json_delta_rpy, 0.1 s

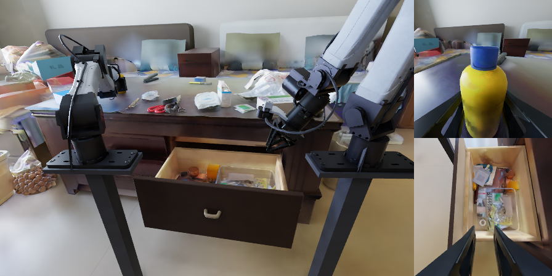R 144 -145 494, 7 56 -82, 99 -13 0, 33. L 686 549 575, 98 17 -5, 17 -99 1, 54. Camera -408 1 801, 89 7 -45, 6 -100 -3

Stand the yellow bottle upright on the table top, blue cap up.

{"right": {"grip": 0.34}, "left": {"position": {"x": 0.5, "y": 0.1, "z": -1.0}, "grip": 0.44}}
